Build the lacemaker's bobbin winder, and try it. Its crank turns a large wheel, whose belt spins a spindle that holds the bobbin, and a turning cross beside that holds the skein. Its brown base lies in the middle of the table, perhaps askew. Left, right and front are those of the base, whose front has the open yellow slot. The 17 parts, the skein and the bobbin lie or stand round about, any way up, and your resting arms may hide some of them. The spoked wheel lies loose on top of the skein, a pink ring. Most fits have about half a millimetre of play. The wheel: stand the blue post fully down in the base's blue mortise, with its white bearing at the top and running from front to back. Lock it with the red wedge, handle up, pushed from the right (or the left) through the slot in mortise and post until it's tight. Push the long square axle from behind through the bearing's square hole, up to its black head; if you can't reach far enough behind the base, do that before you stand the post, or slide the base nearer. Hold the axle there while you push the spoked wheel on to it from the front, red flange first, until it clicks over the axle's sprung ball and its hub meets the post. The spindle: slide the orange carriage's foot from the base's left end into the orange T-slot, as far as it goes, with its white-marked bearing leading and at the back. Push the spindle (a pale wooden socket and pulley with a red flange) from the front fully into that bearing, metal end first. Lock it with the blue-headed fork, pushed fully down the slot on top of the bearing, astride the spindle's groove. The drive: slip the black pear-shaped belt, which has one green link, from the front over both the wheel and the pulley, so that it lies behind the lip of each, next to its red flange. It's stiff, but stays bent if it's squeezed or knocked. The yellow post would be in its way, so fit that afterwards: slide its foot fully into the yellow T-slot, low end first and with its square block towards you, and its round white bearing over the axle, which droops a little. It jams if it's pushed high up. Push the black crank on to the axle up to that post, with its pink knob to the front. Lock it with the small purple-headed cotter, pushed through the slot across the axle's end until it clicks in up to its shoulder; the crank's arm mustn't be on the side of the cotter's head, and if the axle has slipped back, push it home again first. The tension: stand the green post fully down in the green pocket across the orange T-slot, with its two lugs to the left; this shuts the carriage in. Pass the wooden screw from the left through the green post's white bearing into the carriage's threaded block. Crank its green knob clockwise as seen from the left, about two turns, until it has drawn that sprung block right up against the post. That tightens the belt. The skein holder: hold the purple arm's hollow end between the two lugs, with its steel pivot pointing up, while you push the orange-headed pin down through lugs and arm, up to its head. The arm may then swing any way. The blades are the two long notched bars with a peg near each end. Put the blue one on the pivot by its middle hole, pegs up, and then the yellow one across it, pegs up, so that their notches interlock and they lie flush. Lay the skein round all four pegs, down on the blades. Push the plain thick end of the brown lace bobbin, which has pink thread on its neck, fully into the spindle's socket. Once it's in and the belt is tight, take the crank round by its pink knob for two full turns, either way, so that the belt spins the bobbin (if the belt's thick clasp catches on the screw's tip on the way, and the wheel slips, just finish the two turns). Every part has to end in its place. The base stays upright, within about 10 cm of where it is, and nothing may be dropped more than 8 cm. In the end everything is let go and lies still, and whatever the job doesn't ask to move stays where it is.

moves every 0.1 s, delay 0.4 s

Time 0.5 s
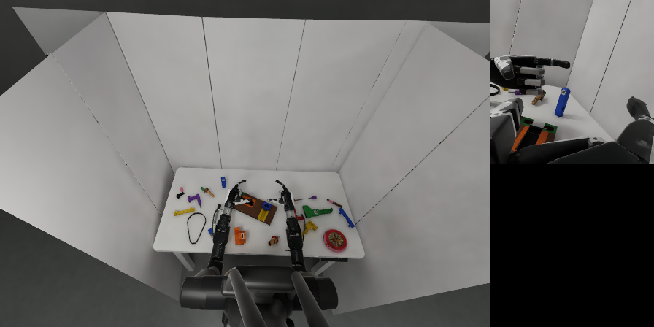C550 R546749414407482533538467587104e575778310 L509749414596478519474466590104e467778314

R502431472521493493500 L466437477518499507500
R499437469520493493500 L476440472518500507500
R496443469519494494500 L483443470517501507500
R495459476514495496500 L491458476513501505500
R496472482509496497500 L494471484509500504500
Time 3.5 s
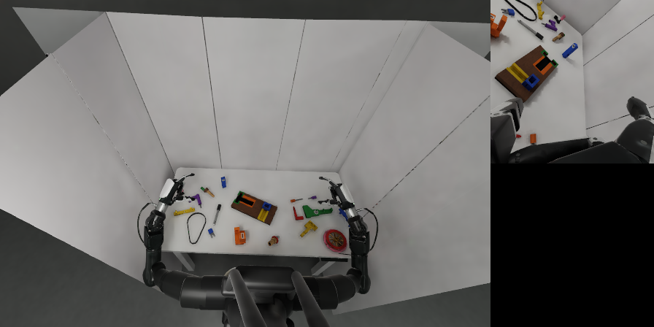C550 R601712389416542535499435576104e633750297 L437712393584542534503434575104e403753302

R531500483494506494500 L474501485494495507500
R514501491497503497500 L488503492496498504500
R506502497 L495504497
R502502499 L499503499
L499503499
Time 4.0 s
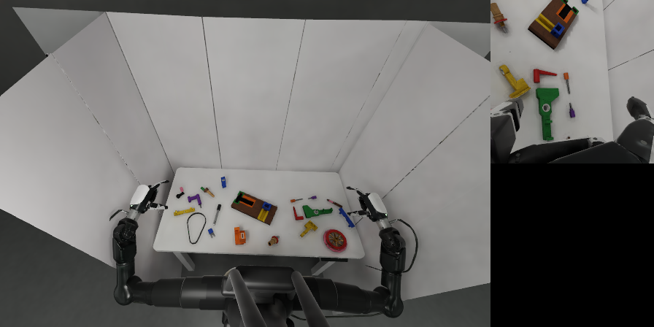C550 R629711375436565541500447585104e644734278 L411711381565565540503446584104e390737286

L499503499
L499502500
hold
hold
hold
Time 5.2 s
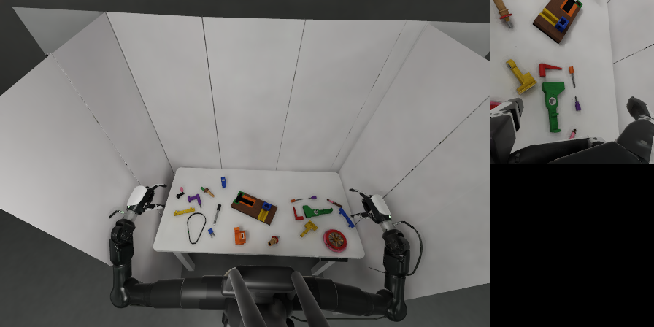C550 R631712373438567540500449586104e645733276 L407713381561568540502448585071e389735284

L524521542510503528500
L534522539510508528500
L546523534510513526500
L551524530510516525500
L555527523509518524500
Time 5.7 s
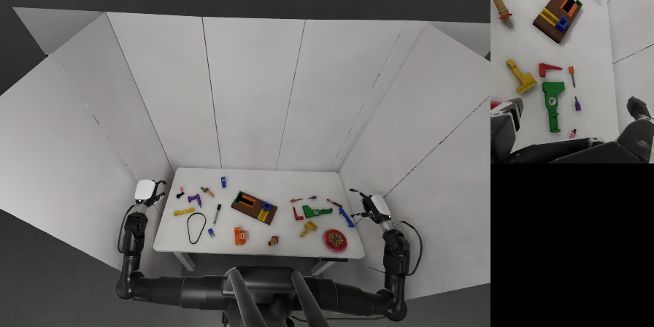C550 R631712373438567540500449586104e645733276 L403721398522578558514439578038e391738292

L557529518507519522500e503496520
L557532513505521520500e500490519
L553534509504522521500
L546533504504522520500
L545535501504522518500
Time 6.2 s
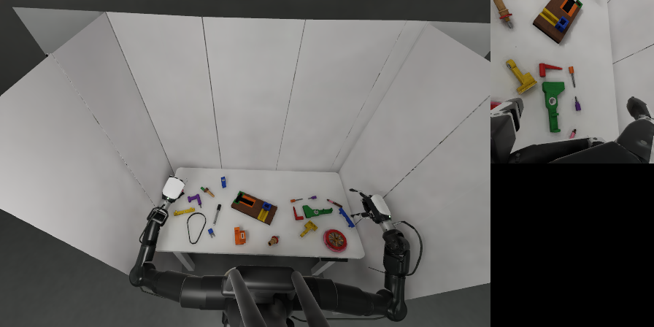C550 R631712373438567540500449586104e645733276 L424735411499571570559444558038e396743303

L545541497502523517500e503489523
L545544495500523516500e504486527
L537545494500523517500
L530543494500523516500
L525543495499520513500
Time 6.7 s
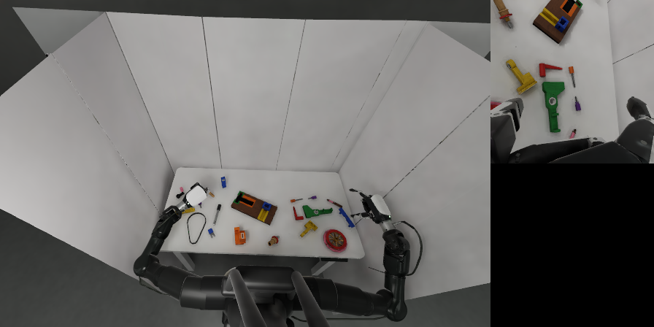C550 R631712373438567540500449586104e645733276 L448754411502565576592469525038e399741311

L522544496498517511500e514494529
L516536500499511506500e512494524
L509528503500506505500
L505517504501503502500
L506511502
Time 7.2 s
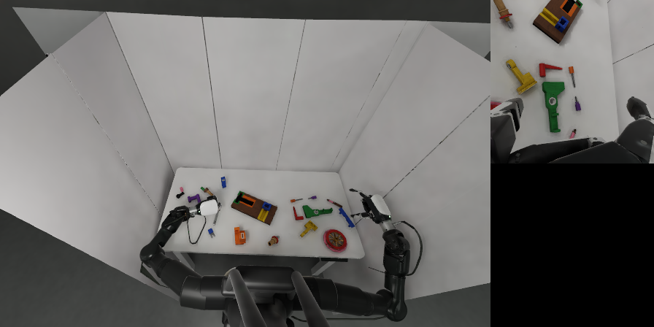C550 R631712373438567540500449586104e645733276 L461779405511568572599496489038e403739322

L505506501e503497506
L504502500e501495505
L503499500
L502496502
L502496502
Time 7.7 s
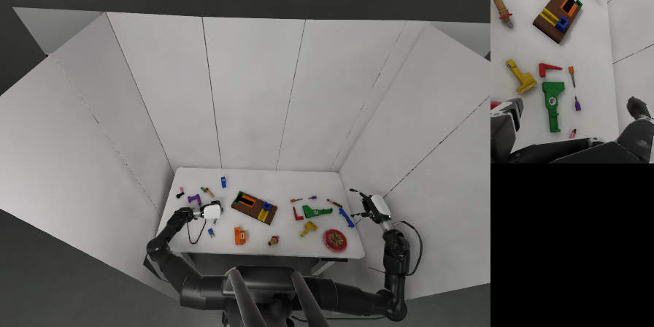C550 R631712373438567540500449586104e645733276 L464791405513569571598501481038e407739328

L502496502
L502497501
hold
hold
hold
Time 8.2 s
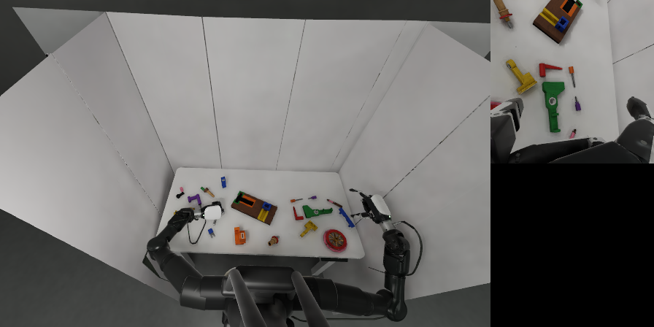C550 R631712373438567540500449586104e645733276 L465792405513569571598501480038e408738329

L500502501
L499505502
L500507502
L501509501
L502510500e504498506
L502508500e502496506
L501506500
L502504502
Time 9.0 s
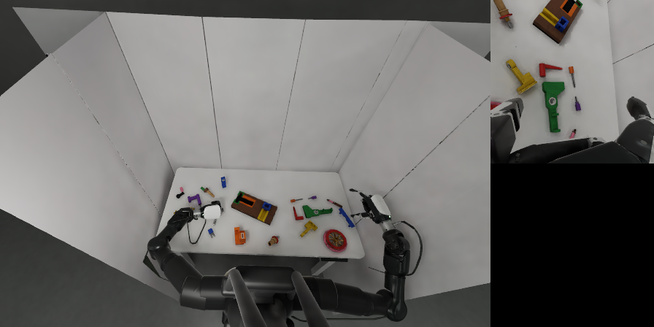C550 R631712373438567540500449586104e645733276 L464792406513569571598501481038e408738329

L503503501
L503502500
L503502499
L503501499
L503501500
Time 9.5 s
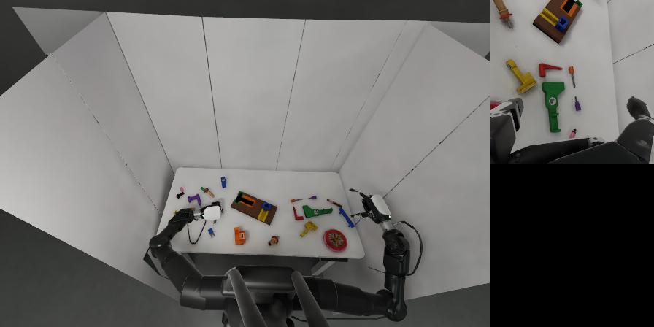C550 R631712373438567540500449586104e645733276 L463795406513569571598502481038e409738331

L502502499
L502502499
hold
L501500501500499500491
L501499503500499500491
L500500503500500501488
L500500503500500500491
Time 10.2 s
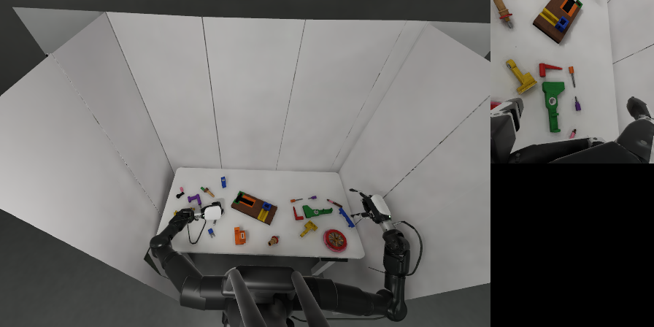C550 R631712373438567540500449586104e645733276 L464796406513569571598501480038e410738331

L499500502500500500478
L499500501500500500481
L500499501500500500485
L500499501500500500485
L499500501500500500485
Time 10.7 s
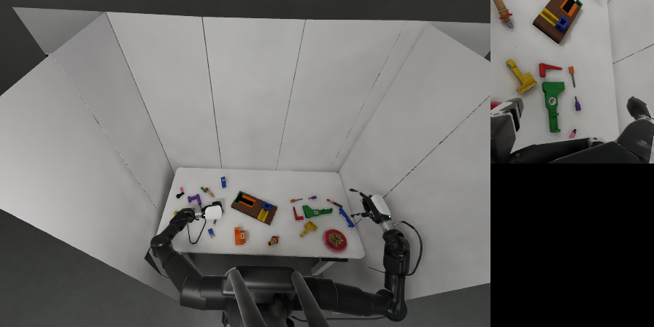C550 R631712373438567540500449586104e645733276 L465796407513569572598501481020e410739332

hold
hold
hold
hold
hold
hold
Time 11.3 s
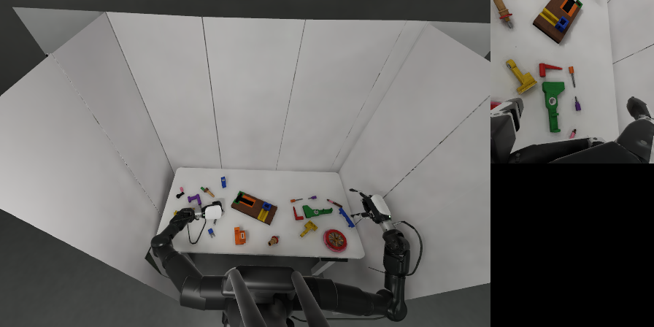C550 R631712373438567540500449586104e645733276 L464796407513569572598501481019e410739332

L500495500
L499491500
L500482500500499500490
L498474501
L505465499497498497490
L512461498493497494490e488471503
L525458495488497490490e492470507
L533457493484497489490
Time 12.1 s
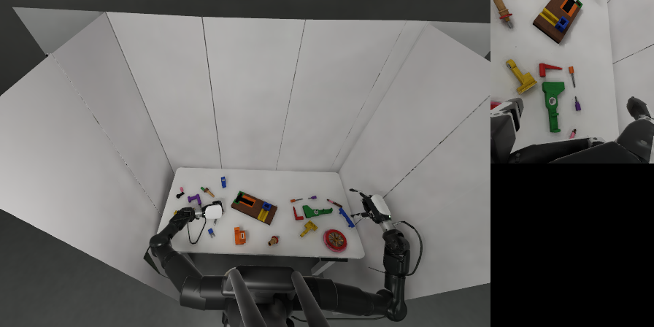C550 R631712373438567540500449586104e645733276 L465793407513570570598501481019e409736332

L540458491482496488490
L542460490482496487490
L544458490482496485490e504479513
L546458490481495485490e506477515
L547457490481495486490
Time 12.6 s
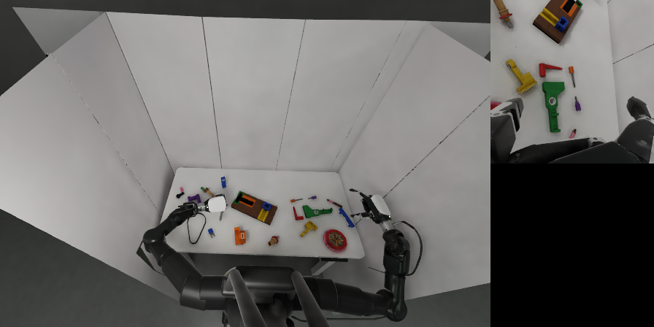C550 R631712373438567540500449586104e645733276 L476775404520582554598482492019e406726334

L548456488481495485490
L550457487480496484490
L551457486479496484490e515492517
L548459487481496485490e516494517
L545462487483496486490
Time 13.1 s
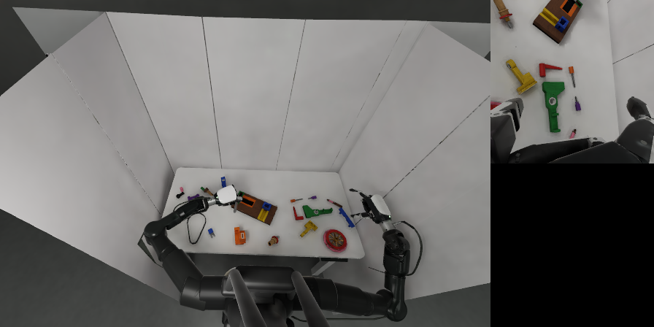C550 R631712373438567540500449586104e645733276 L497756398539589523589457516019e408719339

L533473489488498490490
L523482491493500494490
L511491495496500497490
L504496498
hold
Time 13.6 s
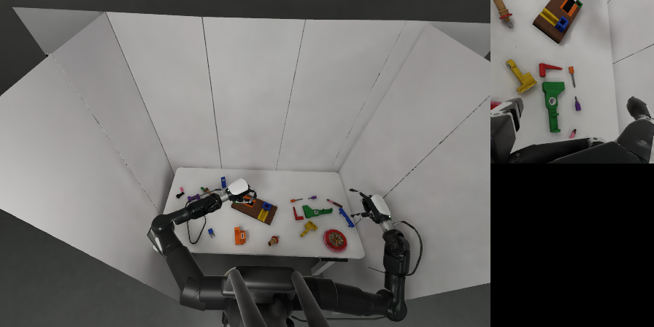C550 R631712373438567540500449586104e645733276 L518737393560580497573447543019e415717345

hold
hold
R493501502499498502460
R485502503498495503460
R470506507495490506461
R458510511493487508477
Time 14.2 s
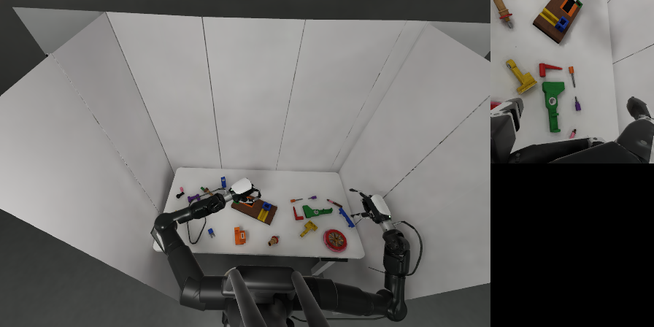C550 R631712373438567540500449586104e645733276 L522734391563577493571446546019e417718347

R448512514492484509494
R442511515492482510500
R439511516492481511500
R438510516492480511500
R438510517492480511500
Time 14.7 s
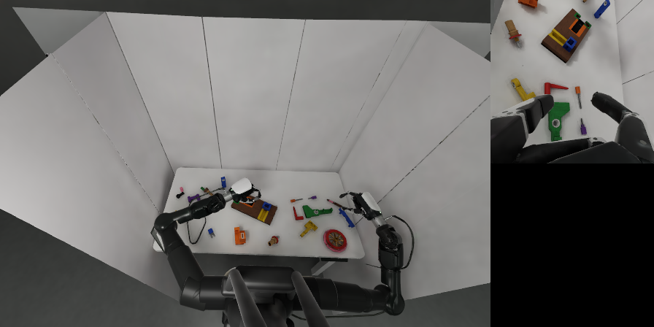C550 R619715376427563527493455589038e645733282 L522734391563577493571446546019e417718347

R437509517492480512500
R436508517492480512500
R435508517492480512500
R435508517492480512500
R435508516492480512500
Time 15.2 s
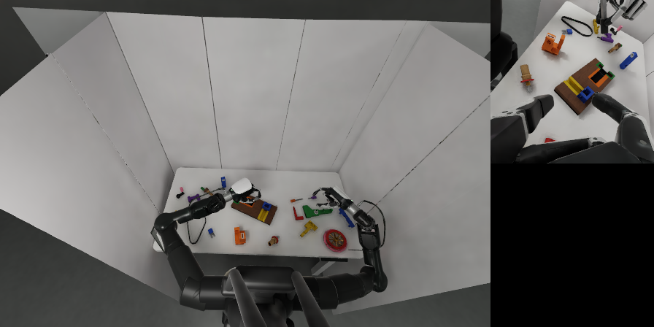C550 R591722384414550493472464589038e639738301 L522734391563577493571446546019e417718347

R435509516492480512500
R435509516492480512500
R437509515492481511500
R438508514492482511500e444492542
R445505510493485509500e451490534
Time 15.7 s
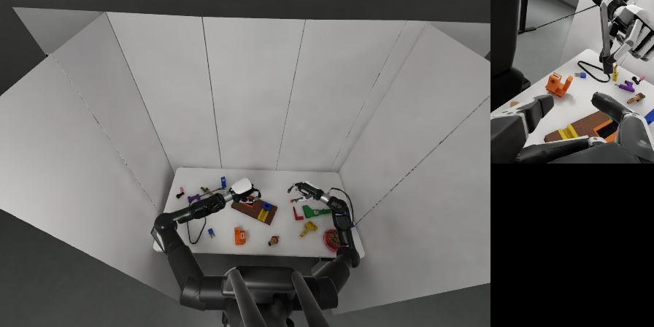C550 R563728392414529459451469581038e623746325 L522734391563577493571446546019e417718347

R451507506495488505500
R463504497497492504500
R471502491498496502500
R481502490
R489502491
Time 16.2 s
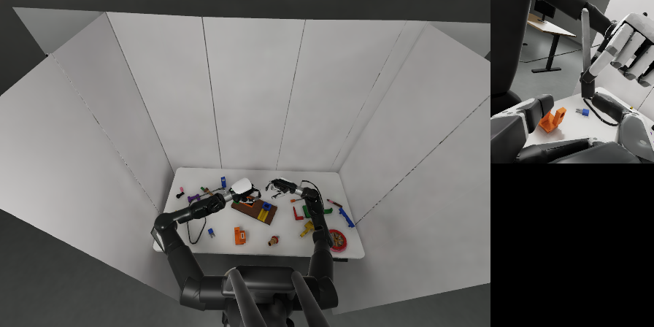C550 R537734399426507433435468569038e601746343 L522734391563577493571446546019e417718347

R495502495
R498502498
hold
hold
hold
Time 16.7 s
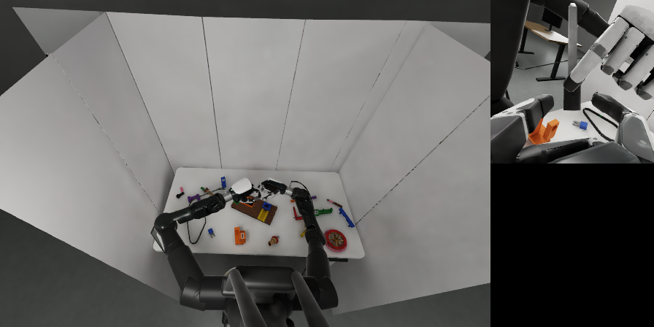C550 R526734396430503429432467566038e593748345 L522734391563577493571446546019e417718347

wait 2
R498501498
R496500496
R495500494
R495500493
R495501493
R496501494
R496501495
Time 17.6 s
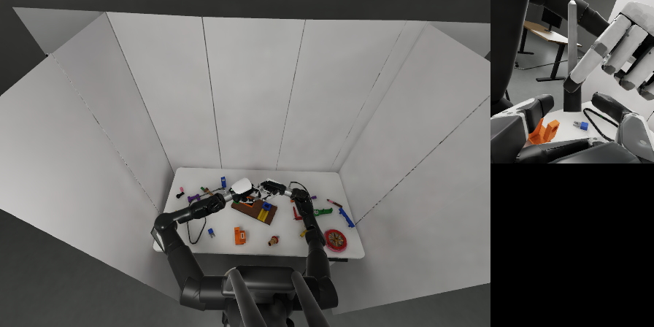C550 R525735395429503429432468566038e593749344 L522734391563577493571446546019e417718347

R496500496
R497500497e504498500
R498500498e504497501
hold
R502498500
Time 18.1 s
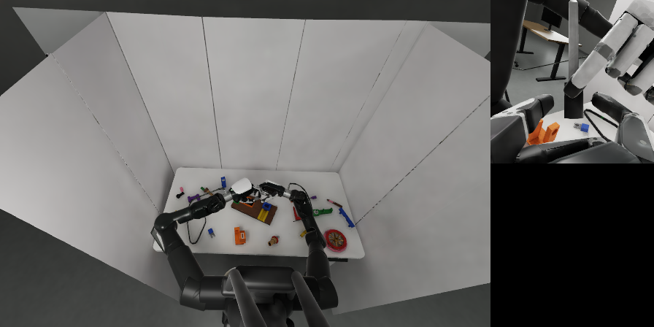C550 R523735393429504430432468566038e594751343 L522734391563577493571446546019e417718347

R501497500
R501497500
hold
R499499499500499501491
R498500499500499501491
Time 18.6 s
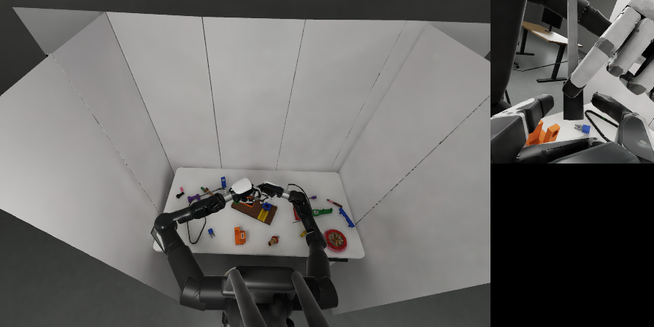C550 R522736392430503429432469566038e594751342 L522734391563577493571446546019e417718347

R498501499500500500488
R498502499500500500492
R498502499499500500478
R499501499499500500481
R499502500499500500485
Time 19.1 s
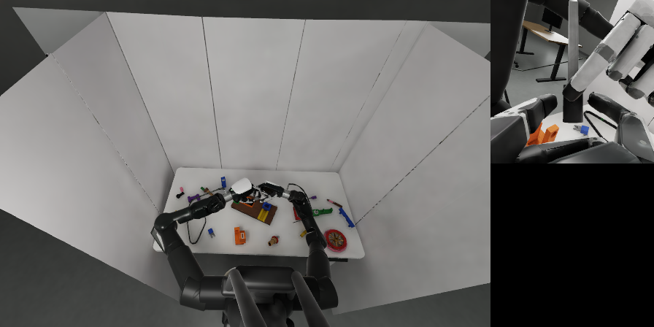C550 R522735392430503429432467566028e594751342 L522734391563577493571446546019e417718347

R499502500499500499485
R500502500499500499485
R500501500
hold
hold
hold
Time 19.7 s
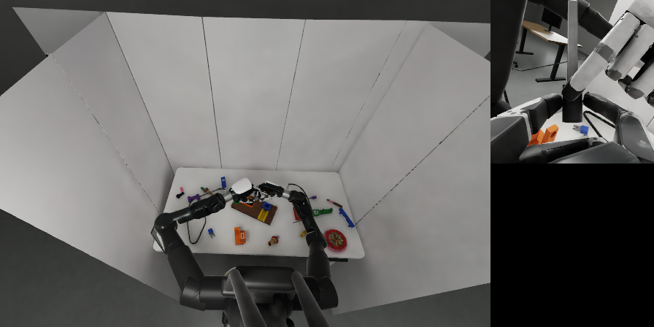C550 R522735392429503429432467566019e594751342 L522734391563577493571446546019e417718347

hold
hold
L500500500500500501519
L500500500500500500519
L500500500500500500511
L500500500500500500505
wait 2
